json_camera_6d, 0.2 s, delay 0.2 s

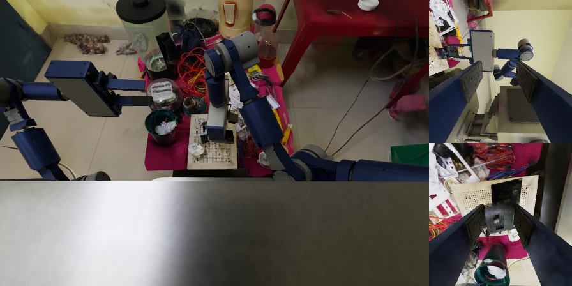R 24 -44 643, 9 37 93, -12 93 -36, 39. L -175 -121 455, 100 2 1, 2 -40 -92, 50. Base. Head 0 66. Camera 723, 0 -41 -91
{"right": {"position": [0.024, -0.044, 0.643], "rotation": [0.989, 0.077, -0.124, -0.116, 0.927, -0.356], "gripper": 0.039}, "left": {"position": [-0.175, -0.121, 0.455], "rotation": [0.013, -0.916, 0.401, 0.021, -0.400, -0.916], "gripper": 0.050}, "base": [0.000, 0.000, 0.000], "head": [0.000, 1.148]}

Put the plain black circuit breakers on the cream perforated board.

{"right": {"position": [0.029, -0.029, 0.681], "rotation": [0.989, 0.068, -0.135, -0.113, 0.926, -0.360], "gripper": 0.026}, "left": {"position": [-0.175, -0.121, 0.455], "rotation": [0.012, -0.916, 0.400, 0.021, -0.400, -0.916], "gripper": 0.050}, "base": [0.000, 0.000, 0.001], "head": [0.000, 1.148]}
